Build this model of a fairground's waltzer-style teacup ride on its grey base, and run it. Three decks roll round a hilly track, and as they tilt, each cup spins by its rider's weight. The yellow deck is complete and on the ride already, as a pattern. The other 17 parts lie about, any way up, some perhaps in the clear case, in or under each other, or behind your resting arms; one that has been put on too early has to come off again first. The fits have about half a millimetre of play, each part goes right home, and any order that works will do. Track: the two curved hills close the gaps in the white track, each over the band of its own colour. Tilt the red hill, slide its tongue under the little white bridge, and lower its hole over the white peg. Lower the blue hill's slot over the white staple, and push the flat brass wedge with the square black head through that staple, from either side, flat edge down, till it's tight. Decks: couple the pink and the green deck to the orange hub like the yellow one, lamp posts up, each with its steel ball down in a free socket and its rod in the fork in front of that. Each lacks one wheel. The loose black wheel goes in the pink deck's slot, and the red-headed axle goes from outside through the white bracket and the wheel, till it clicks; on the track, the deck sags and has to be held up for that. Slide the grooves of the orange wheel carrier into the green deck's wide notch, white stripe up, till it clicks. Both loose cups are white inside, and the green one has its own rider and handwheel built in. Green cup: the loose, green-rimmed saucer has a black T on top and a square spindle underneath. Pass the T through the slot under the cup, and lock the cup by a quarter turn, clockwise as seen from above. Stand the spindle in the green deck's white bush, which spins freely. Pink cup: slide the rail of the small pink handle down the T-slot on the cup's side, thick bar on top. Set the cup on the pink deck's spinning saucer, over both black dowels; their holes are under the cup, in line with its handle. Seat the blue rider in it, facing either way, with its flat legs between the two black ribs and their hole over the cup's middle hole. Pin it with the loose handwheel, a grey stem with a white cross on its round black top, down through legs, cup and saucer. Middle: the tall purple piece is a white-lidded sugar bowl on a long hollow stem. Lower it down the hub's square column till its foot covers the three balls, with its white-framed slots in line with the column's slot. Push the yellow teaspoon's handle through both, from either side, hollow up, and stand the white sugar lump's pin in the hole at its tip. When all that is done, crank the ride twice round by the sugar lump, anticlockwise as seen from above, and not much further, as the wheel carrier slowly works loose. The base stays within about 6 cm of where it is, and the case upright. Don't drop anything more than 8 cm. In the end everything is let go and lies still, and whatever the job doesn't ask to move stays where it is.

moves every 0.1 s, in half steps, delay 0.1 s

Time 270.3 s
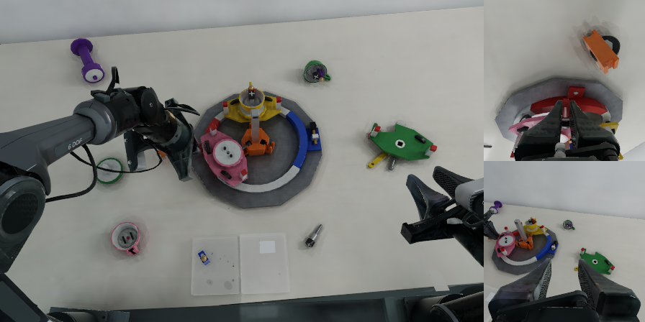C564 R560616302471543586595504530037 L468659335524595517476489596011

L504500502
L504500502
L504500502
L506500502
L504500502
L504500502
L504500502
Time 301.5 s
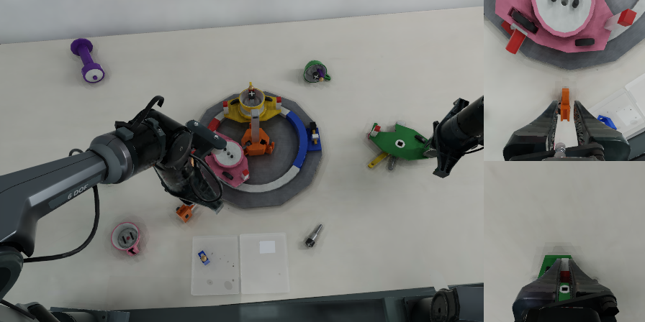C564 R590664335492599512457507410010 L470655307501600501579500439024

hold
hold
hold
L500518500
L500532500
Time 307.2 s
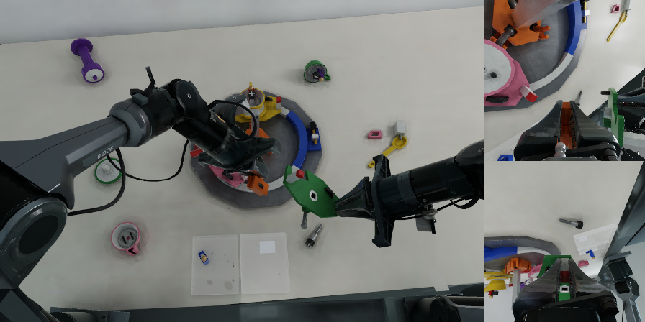C564 R536648298431572500478479405010 L504646316557581491580442488012

R447522471491506518491 L530484540497480480490
R457520474489508515491 L528482537497478478490
R469518478491508512491 L524482535497480480490
R477516481492506508491 L520482531499482482490
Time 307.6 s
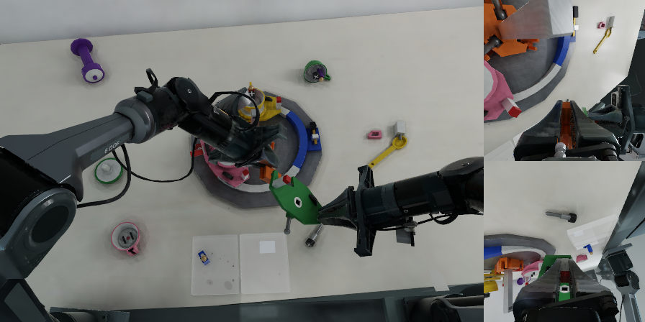C564 R529650295425566501477475406010 L510644320567574495574433499012

R485514483492504506491 L513486525499486486490
R491512486492502504491 L505488512500492492490
R497510488492502502491 L500492502502494496490
R499508488494500502491 L496496494
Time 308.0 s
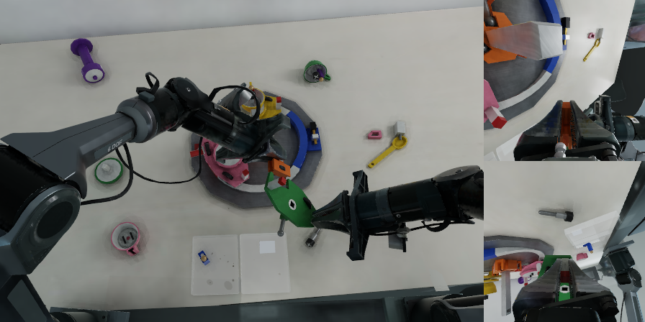C564 R526652294424565502475473407010 L513643323572570498570429505012

R499508488494500502491 L497496488
R499508488494500502491 L497490486
R498504492494500502491 L499488488
R498502496 L498488494
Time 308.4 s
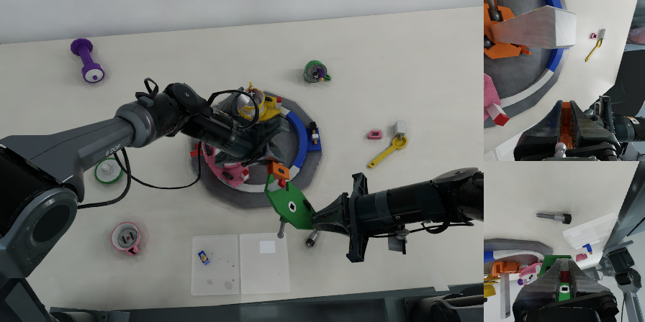C564 R526652293424565501475472407010 L512644321571570499570429506012

L498488498
R498498498 L498490500
R498498498 L498490500
R498498498 L498490500
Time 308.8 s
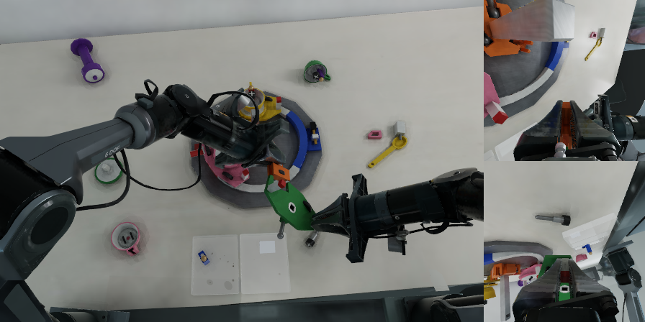C564 R526653293424565500475471408010 L512643321571570499570429506012

L498490500
L498494500
hold
hold
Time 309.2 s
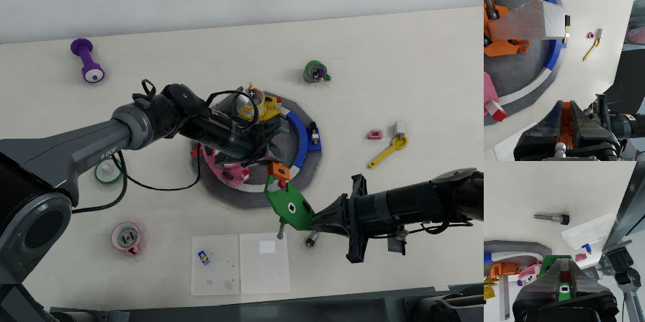C564 R526653293423564500476471408010 L512642321572569500569428505012

hold
L500500502496502500490
L500498502494504498490
L502498496494506498490
L502502492494504500490
L500506494
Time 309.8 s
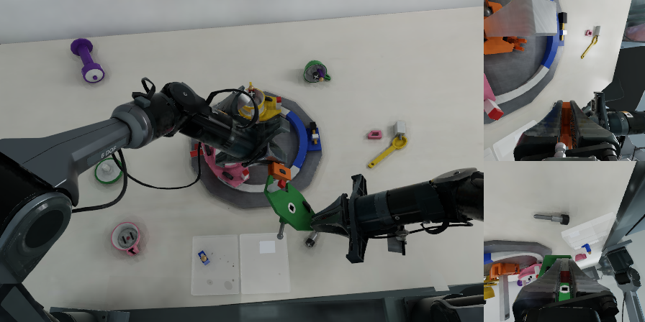C564 R526653293423564500476471408010 L513641320573569498569427505012

L500506494
L500506492
L498506492
L498506490
L498506490
L498504492
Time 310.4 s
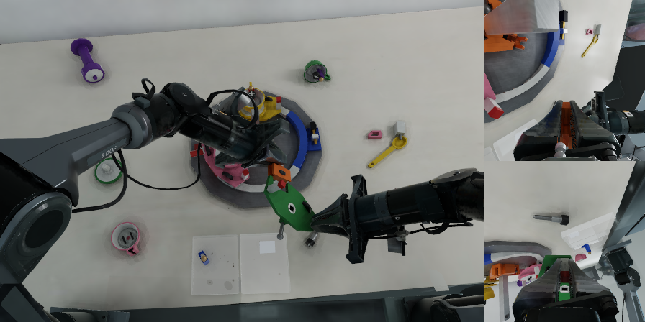C564 R526653293423564500476470408010 L512641320573569498569428505012

L500504492
L500502494
L500502494
L500502494
L500502494
L500502494
L500502494
L500502496
L500502496
L500502496
L500502496
L500500496
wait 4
L500500506
L497500514500500500490
L499502516
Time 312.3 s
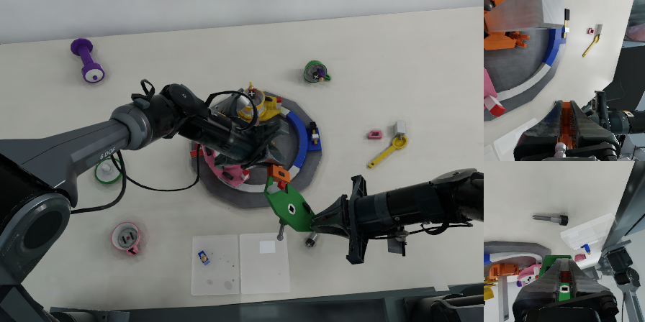C564 R526653292423564499476470408010 L512642319572569498569428506012

L499502518
L499502520
L499502520
L499502518502500500490
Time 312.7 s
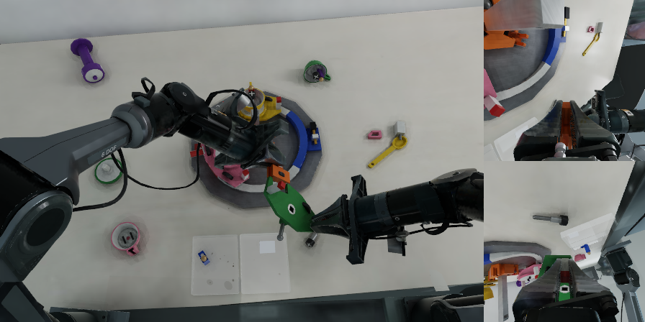C564 R526653292423564499476470407010 L512642319573569496569428506012

L501502516
L501502514
L499502512
L500502510
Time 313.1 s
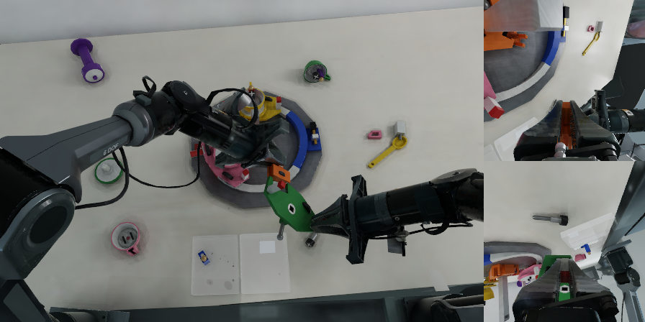C564 R526653293423564499476470408010 L512642319573569495569428505012

L500502506
L500502506
L500502504
L500502502
hold
L498502500
L500502498
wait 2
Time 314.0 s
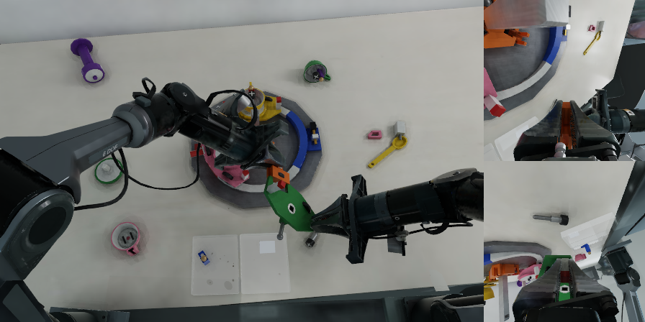C564 R526653293423564500476470408010 L512642318572569495569428506012

L500498506506496500490
L500498506506496500490
L500498506
L500498506
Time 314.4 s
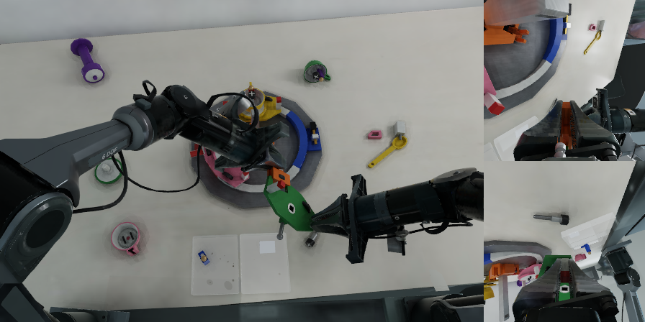C564 R526653293423564500476471408010 L512642318572569496569428506012

L500498506
L500498506
L500498504
L500498504
L500498496
L500498490498500498490
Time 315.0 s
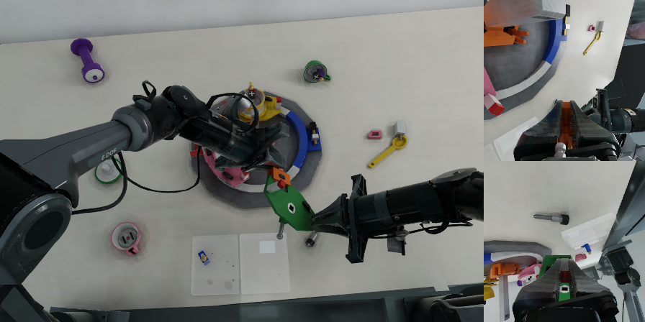C564 R526653293423564500476470408010 L512642318572569497569428505012

L501498484
L501498480
L501498476
L501498474
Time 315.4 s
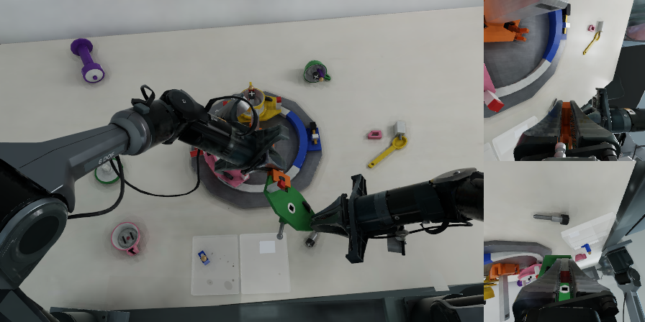C564 R526653293423564500476470408010 L512642317573569498569428506012

L501498482
L501498480
L503500476
L503500478
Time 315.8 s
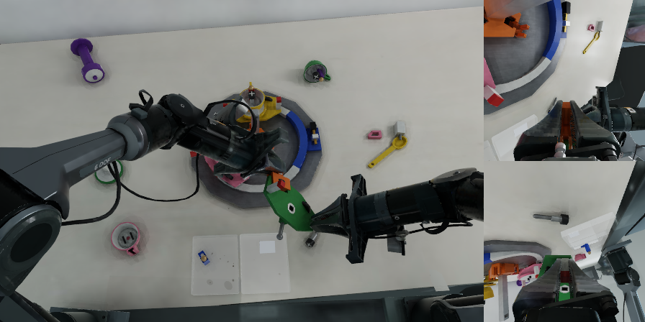C564 R526653293423564500476471407010 L512642316573569499569428506012

L503500478496506500490
L503500486496506500490
L502500492496506500490
L502500494496506500490
L502500494496506500490
L502500494496506500490
L502500494496504500490
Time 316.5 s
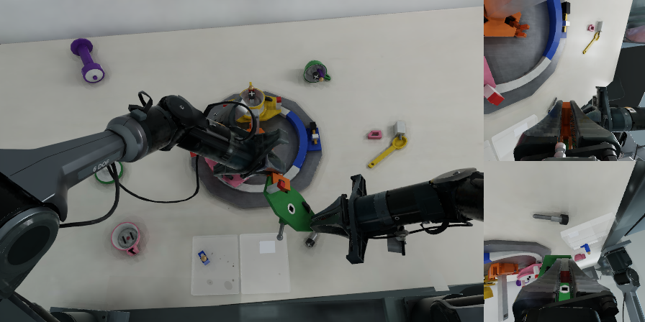C564 R526653293423564499476471407010 L512642315573569500569428506012

L502500494496504498490
L500500494496504498490
L500500494
L500500494
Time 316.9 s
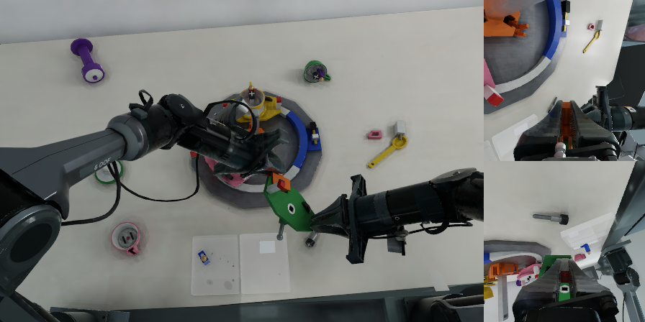C564 R526653293423564499476471407010 L512642315573569499569427506012

L500500494
L500500494
L500500496
L500500496
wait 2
L498500502498500500490
L498500506498498500490
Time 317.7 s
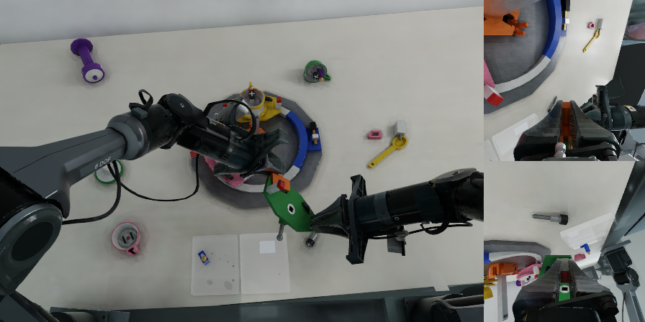C564 R526653293423564499477471407010 L512642315573568498568427505012

L498500506
L498500508
L498500506
L498498506
L498498506
L500500506
L500500506
L500498504
L500500504
L500500504
L500498504
L500498504
hold
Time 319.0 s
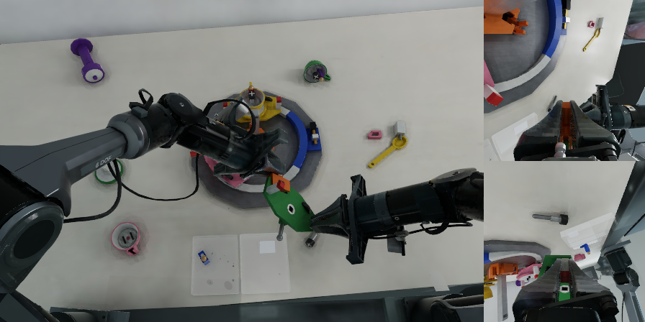C564 R526653293423564499477471407010 L512642315573568497568427506012

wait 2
L502500496
L502500490500502500490
L503500488
L503500486
L503500484
L503500482
L503500478
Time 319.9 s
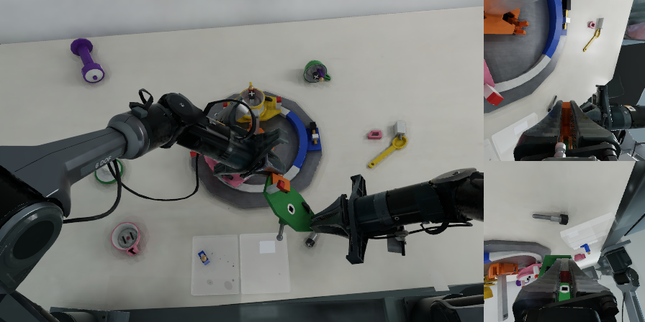C564 R526653293423564499476471407010 L512642315573568497568427506012

L503500476
L503500478
L503500480
L503500488
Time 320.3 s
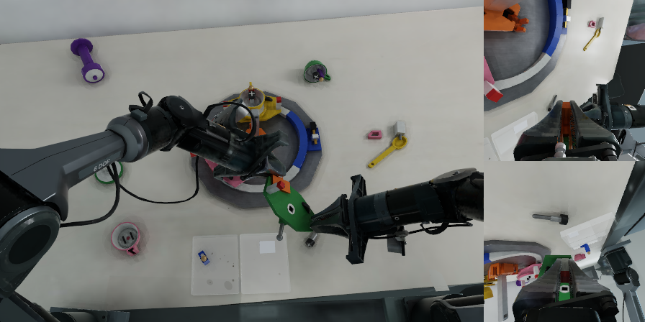C564 R526653293423564499476471407010 L512642314573569498569427506012

L500500494
L500500494
L502500498
L502500502
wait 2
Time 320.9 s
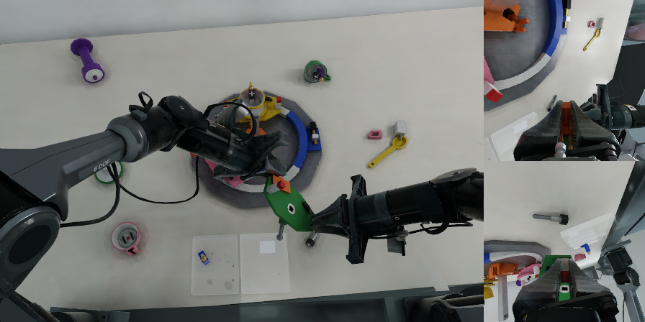C564 R526653293423564499476470408010 L512642314573569498569427506012

hold
hold
hold
hold
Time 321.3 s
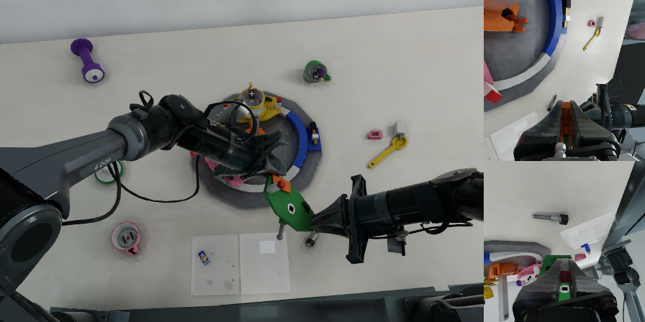C564 R526653293423564499476470408010 L512642314573568497568427506012

hold
hold
L500498500502500500514
L500498498502500500509
L500500500500500500505
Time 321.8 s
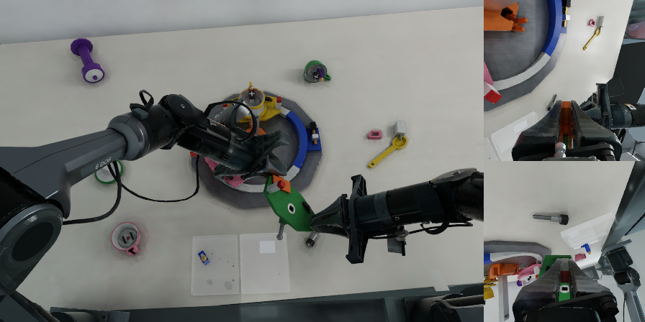C564 R526653293423564500475471408010 L512642314573568496568427506018

R496496496 L498502506
R496496496 L498500506
R496496496 L498502506
R496496496 L488494507
R496496496 L480486509502494502500
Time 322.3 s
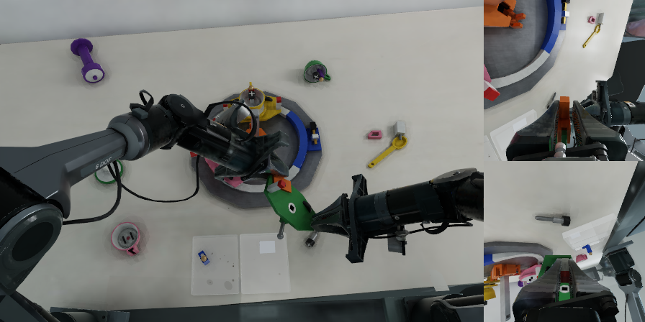C564 R526653293424565500475471408010 L512641313573568495568427506020

R494496494508486500491 L464474504504496502500
R493494490518474499491 L450466502506498504500
R492496492522468497491 L436460493514500509500
R492496492524466497491 L427458482521500513500
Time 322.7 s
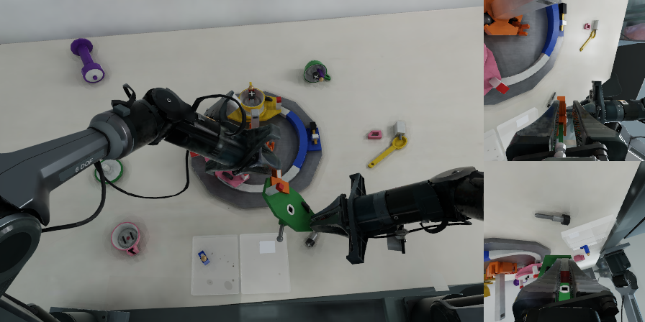C564 R526653293424565498481475405010 L507636315573568499568427504020

R494496494520470499491 L431464479521500515500
R496498494520468499491 L427470480525498515500
R496498494520466499491 L423472482529498517500
R496500494518470497491 L431478485527496515500
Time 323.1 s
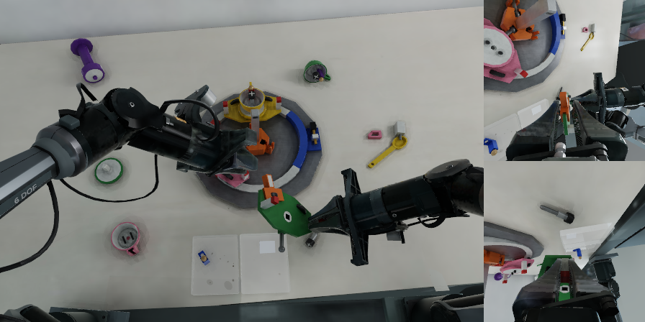C564 R525652292425566494496487401010 L497627311569572508573432494020

R496502492518468497491 L429478484529496517500
R496502492520468497491 L423478482531494518500
R498502494516470499491 L433484487525494515500
R498502494518468499491 L431486487527494515500
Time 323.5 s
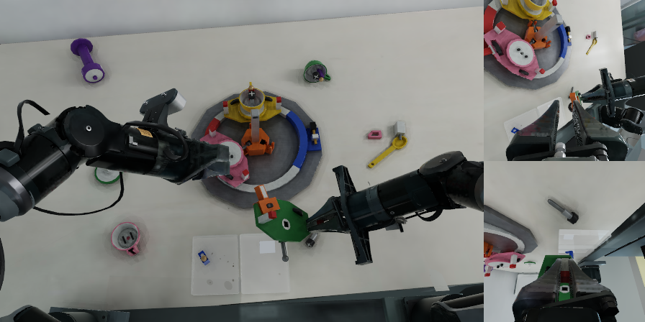C564 R524651292427567489512497401010 L486622307563575521578440483020

R498502494520466499491 L425484484531494518500
R498502494516472499491 L437490487527494515500
R498502494516470499491 L433490487529492515500
R498504494520466497491 L425490484533490518500
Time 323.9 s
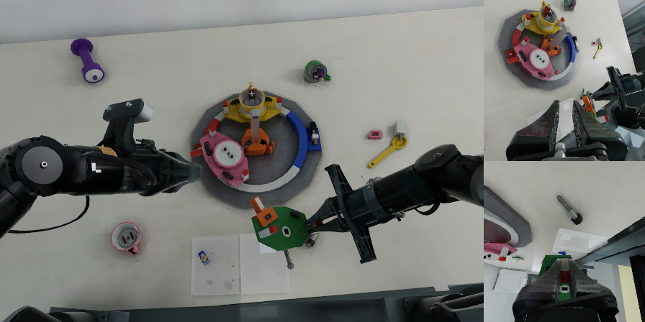C564 R524651291429569485527507404010 L476618303557575534582449475020

R498504496516472499491 L440494489525492513500
R500504496518468499491 L436492489529492515500
R500504496520464499491 L429492486533490518500
R500502496522458497491 L419492484541488520500
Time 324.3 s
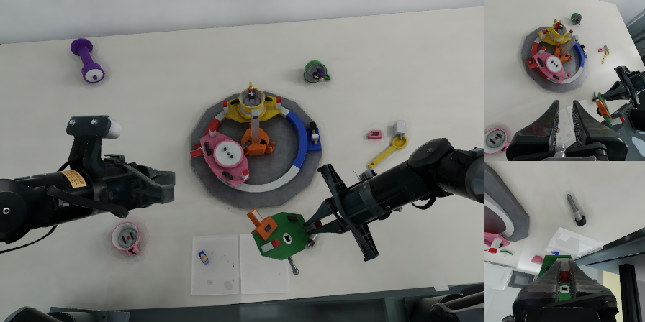C564 R523651291432570481542516411010 L466616300550572548586460470020

R500504496524456497491 L417492484543486520500
R502504498524456499491 L419494484543486520500
R502504498524456499491 L421494484543486520500
R502504498524456499491 L427494484543486520500
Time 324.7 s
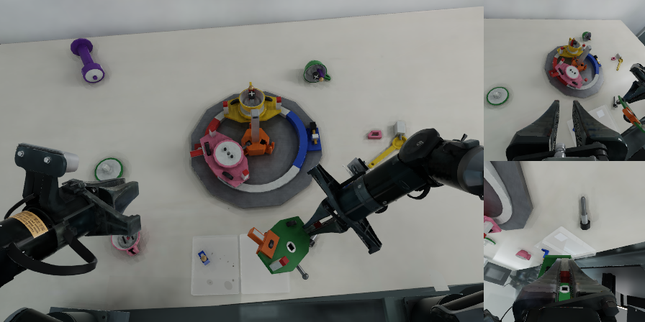C564 R523651291437573476561527425010 L453614295540562567592477467020

R502504498522458499491 L435496487539486518500
R502504500516468499491 L452498494529490513500
R504504500514472499491 L460500496525490513500
R504506500512476499491 L464498496523492511500
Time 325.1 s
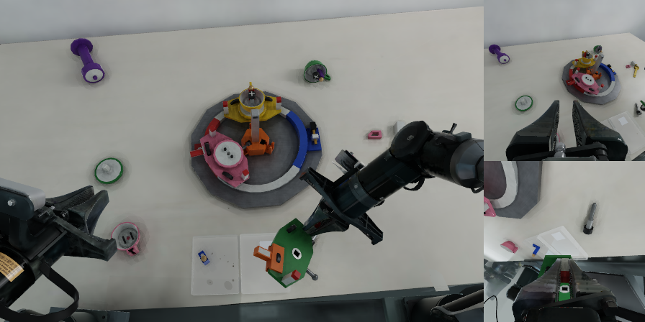C564 R523651291442576472574535442010 L444613292531550581595491470020

R502506500512476499491 L466500496521492511500
R502504502510478498491 L470500499519494511500
R502504502508484498491 L478500501514496509500
R502504502512476499491 L486500503508496504500
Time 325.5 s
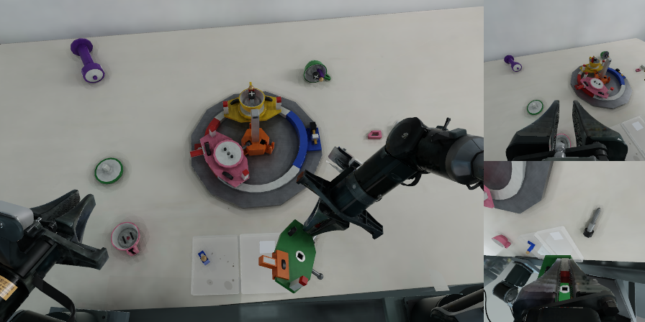C564 R523651291445578470580539453010 L439613291525542587596499473020

R504504502516466499491 L494500506
R504504504520458501491 L496500506
R504504506522456501491 L498500504
R504504506522454499491 L500500504
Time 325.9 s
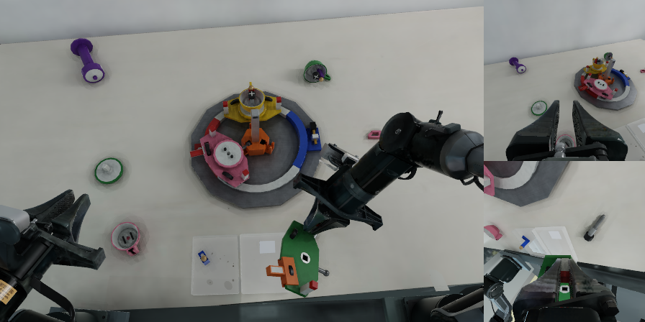C564 R523651291449580468586542471010 L438613291523541588597501474020

R504506508522454499491
R506506508522454499491
R505506510522454499491
R505504510522454499491
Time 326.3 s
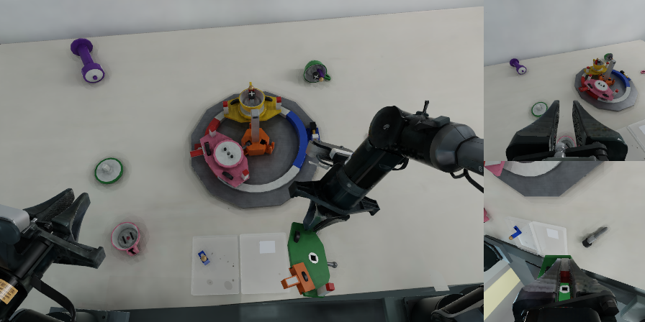C564 R523651292457584466589545498010 L438613292523540589597501474020

R503504512522454499491
R504504508514468499491
R504504506508482498491
R504506504504492498491
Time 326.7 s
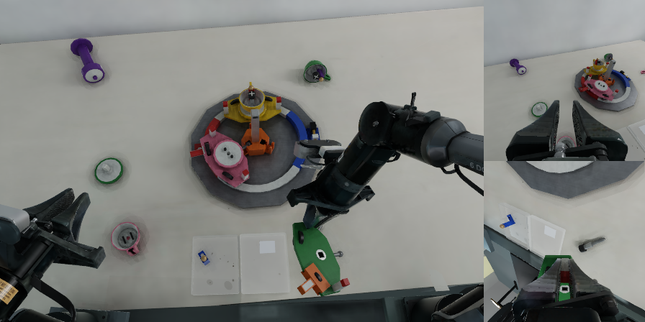C564 R524651293463587466587545520010 L438613292523540589597501474020

R502504504
R500504504
R502504504
R502504504
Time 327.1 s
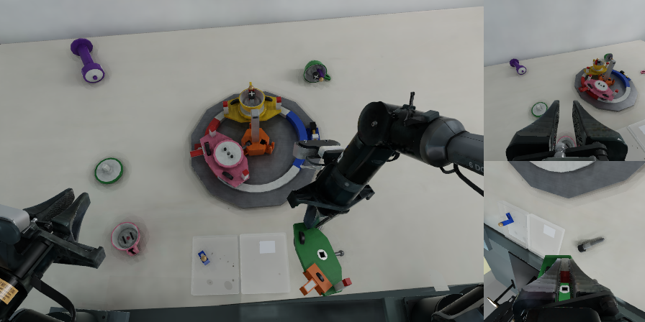C564 R524651293464587466587544522010 L438613292523540589597501474020

R500502504
hold
R500502506506486500491
R500502510512472501491
